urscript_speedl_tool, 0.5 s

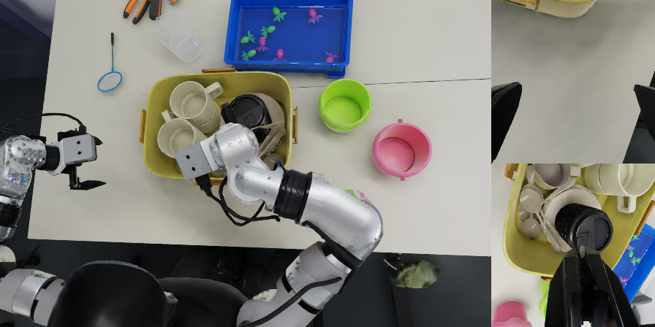R -136 603 143, -23 94 26, -37 -34 87, 4. L -445 680 125, 34 94 5, 19 -2 -98, 83. Camera 874, -18 97 16, 98 18 0

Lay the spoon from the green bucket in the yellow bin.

speedl(in_tool([0.081, -0.024, 0.086, 0.32, -0.19, -0.06]), a=5) # right
rq_move(255) # right
speedl(in_tool([0.000, 0.000, 0.000, 0.00, 0.00, 0.00]), a=5) # left
rq_move(0) # left
